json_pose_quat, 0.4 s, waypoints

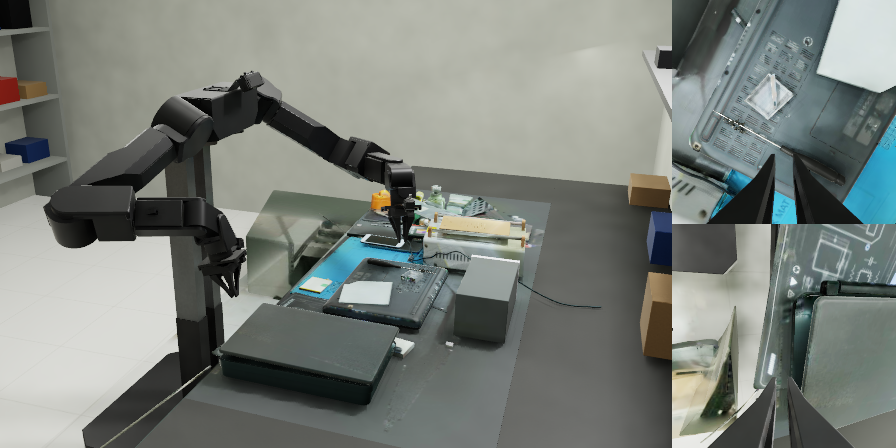R 213 -362 117, 28 2 -96, 96 6 29, 9. L 509 65 136, 16 -32 -93, -88 -48 2, 13. Camera 939 -1669 826, -32 88 -34, 94 34 0
{"right": {"position": [0.213, -0.362, 0.117], "rotation": [0.098, 0.677, 0.722, 0.105], "gripper": 0.009}, "left": {"position": [0.509, 0.065, 0.136], "rotation": [0.101, 0.846, -0.501, 0.152], "gripper": 0.013}}

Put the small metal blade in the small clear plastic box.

{"left": {"position": [0.509, 0.073, 0.136], "rotation": [0.095, 0.848, -0.499, 0.151], "gripper": 0.014}}
